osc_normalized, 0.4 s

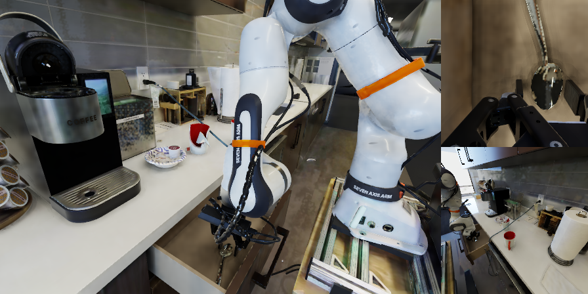R 293 232 37, -2 12 -99, 100 9 -1, 52. Camera 72 659 590, 49 -77 -40, -83 -56 6

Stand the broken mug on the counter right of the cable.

[0.003, 0.002, 0.014, 0.000, 0.000, 0.000, -0.19]
